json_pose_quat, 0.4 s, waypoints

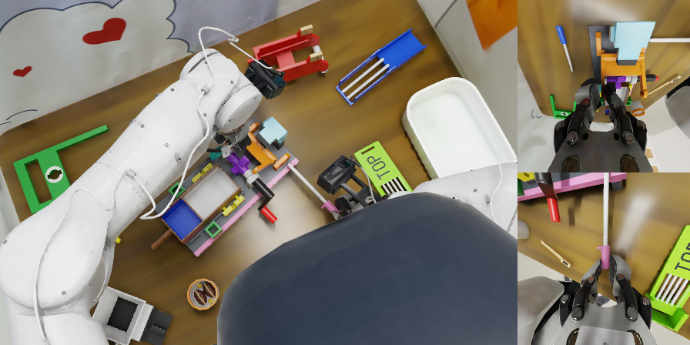R 231 -174 62, 34 36 -87, 32 -91 -26, 13. L 438 -40 142, 1 -4 -100, -94 -33 1, 7. Camera 179 25 1030, 20 -9 -98, -42 -91 0
{"right": {"position": [0.231, -0.174, 0.062], "rotation": [0.163, -0.958, -0.131, -0.198], "gripper": 0.013}, "left": {"position": [0.438, -0.040, 0.142], "rotation": [0.013, 0.815, -0.579, 0.013], "gripper": 0.007}}

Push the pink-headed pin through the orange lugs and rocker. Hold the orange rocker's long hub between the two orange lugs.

{"right": {"position": [0.236, -0.172, 0.062], "gripper": 0.000}, "left": {"position": [0.439, -0.044, 0.139], "rotation": [0.013, 0.815, -0.578, 0.013], "gripper": 0.000}}
